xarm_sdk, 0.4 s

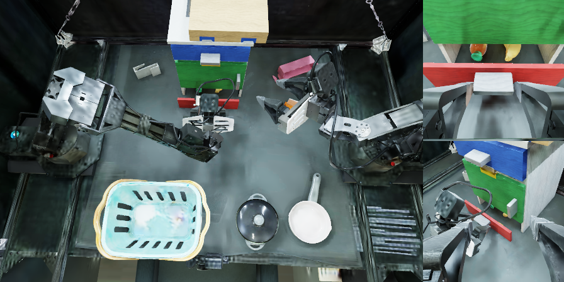R 78 -124 247, 65 69 -33, 69 -71 -11, 64. L 134 33 41, 87 3 -50, 2 -100 -2, 50. Camera -244 3 777, 34 2 -94, 3 -100 -1
right.set_servo_cartesian([78.5, -124.2, 246.6, -160.8, -69.7, 26.1])
right.set_gripper_position(850)
left.set_servo_cartesian([134.1, 32.7, 41.1, -177.6, -60.3, -0.9])
left.set_gripper_position(664)

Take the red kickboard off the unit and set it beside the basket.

right.set_servo_cartesian([78.5, -124.2, 246.6, -160.7, -69.7, 26.0])
left.set_servo_cartesian([93.4, 39.8, 69.3, -173.7, -51.3, -8.2])
left.set_gripper_position(102)
